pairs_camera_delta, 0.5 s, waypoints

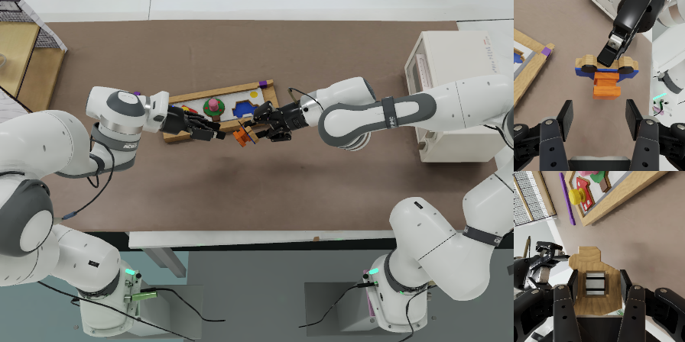R -13 -116 1218, -87 25 43, 49 59 64, 50. L -105 -111 1195, 88 18 44, 31 48 -82, 58. Camera 1200, 0 -42 -91

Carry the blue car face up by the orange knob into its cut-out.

R: position x=-10 y=-5 z=+1 rotation rx=-6.0 ry=+0.3 rz=+3.8 grip=-40 | L: position x=-1 y=+1 z=-3 rotation rx=+0.1 ry=+0.1 rz=-0.1 grip=-1
